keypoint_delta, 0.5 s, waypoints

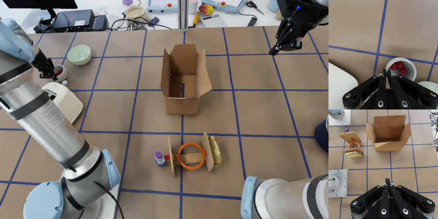R 326 464 467, -26 97 2, 8 0 100, 0. L -642 717 630, 0 100 0, -11 0 99, 8. Camera 775, -7 87 49, 100 8 0

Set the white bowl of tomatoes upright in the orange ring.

R500500500500500504500500495 L500483499500500492498500509
